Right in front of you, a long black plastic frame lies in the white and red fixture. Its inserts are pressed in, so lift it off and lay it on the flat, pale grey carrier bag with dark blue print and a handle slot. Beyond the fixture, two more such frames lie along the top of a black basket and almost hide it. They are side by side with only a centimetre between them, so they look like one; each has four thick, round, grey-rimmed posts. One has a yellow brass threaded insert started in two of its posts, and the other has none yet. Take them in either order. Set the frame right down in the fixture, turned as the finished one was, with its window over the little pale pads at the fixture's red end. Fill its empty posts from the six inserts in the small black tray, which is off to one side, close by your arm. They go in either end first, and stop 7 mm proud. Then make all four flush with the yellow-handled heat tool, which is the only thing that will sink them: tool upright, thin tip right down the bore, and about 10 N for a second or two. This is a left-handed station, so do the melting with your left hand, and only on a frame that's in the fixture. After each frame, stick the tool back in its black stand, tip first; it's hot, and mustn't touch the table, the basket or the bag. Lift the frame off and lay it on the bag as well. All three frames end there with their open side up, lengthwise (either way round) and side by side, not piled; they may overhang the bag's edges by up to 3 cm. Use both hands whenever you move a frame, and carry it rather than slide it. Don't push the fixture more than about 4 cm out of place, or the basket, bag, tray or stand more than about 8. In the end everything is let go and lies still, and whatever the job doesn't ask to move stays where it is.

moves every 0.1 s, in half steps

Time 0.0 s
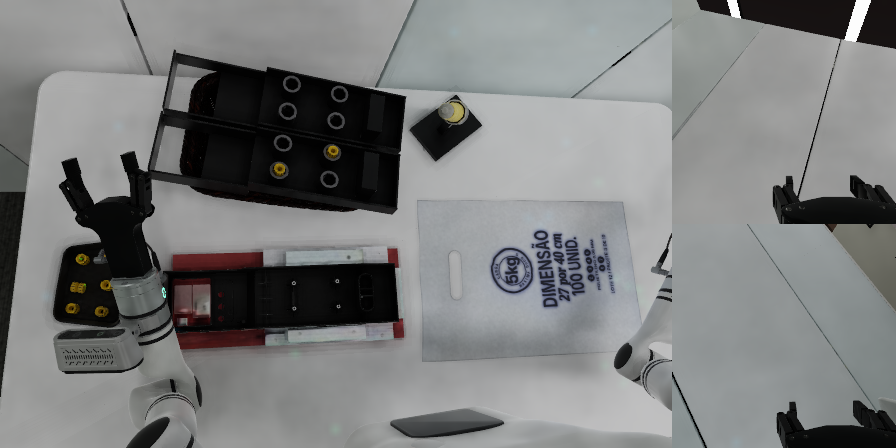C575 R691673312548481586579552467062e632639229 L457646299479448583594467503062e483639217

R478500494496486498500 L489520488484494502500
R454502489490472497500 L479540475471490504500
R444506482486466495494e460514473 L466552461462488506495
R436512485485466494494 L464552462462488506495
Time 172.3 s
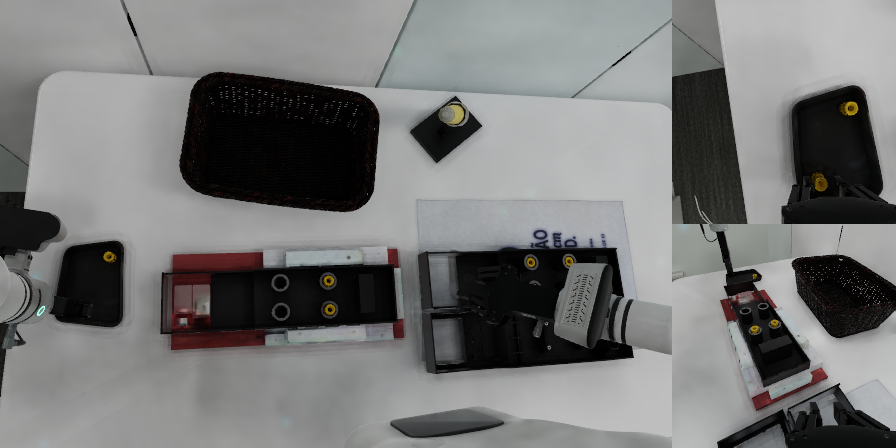C575 R579690270434571525536500593015e674602228 L433711260500600500599500487022e440595220

L501508502
L500508503
L501506502500502500487
L501502502500500500487
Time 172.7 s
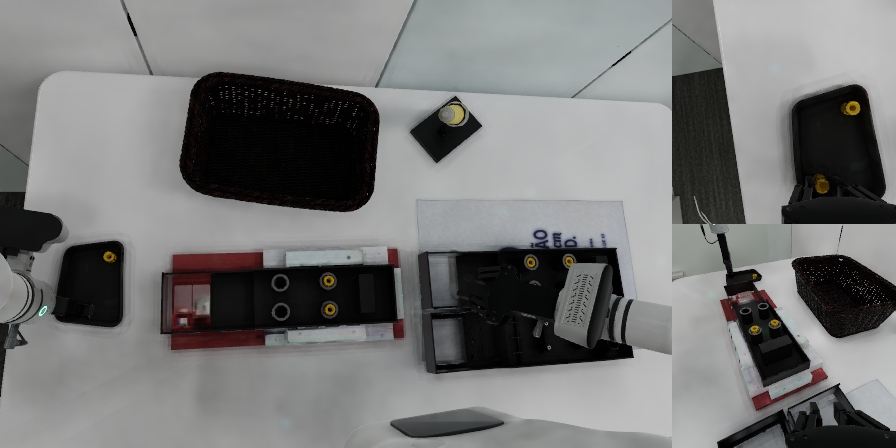C575 R579690270434571525536500593015e674602228 L433712260500600500599500487016e440596220

L501500502500500500491
L501500502500500500494
L501500502500502500494
L501500502500502500494
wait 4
L506472501500502500490
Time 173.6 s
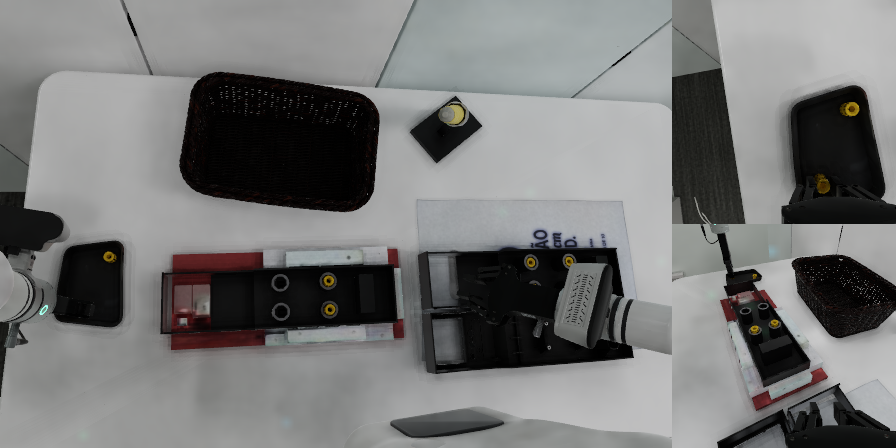C575 R579690270434571525536500593015e674602228 L434712261500600500599500486015e440594220

L510444500500504500490
L528432504501518502490
L548434504501530502490
L565440507500536500490
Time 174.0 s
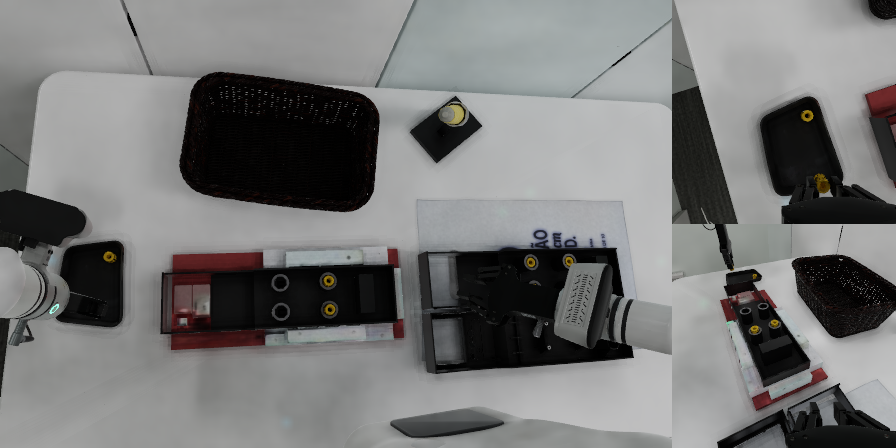C575 R579690270434571525536500593015e674602228 L443700261501600500596499471015e438585219

L562442509500536503490
L564456512501534502490
L563468511501532502490e501494512
L544480505498524501490e502504509
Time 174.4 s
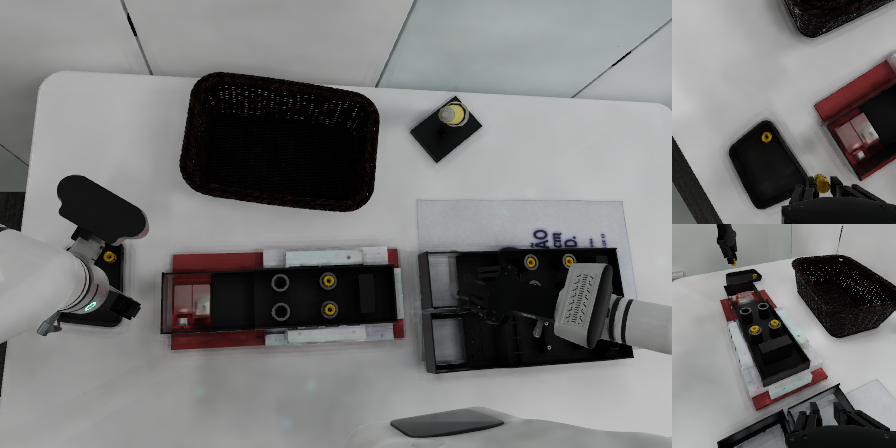C575 R579690270434571525536500593015e674602228 L456692263500600500587500450015e438581222

L550488508500524500490
L562492509500528500490
L556496508502524499490
L554498510500524500490
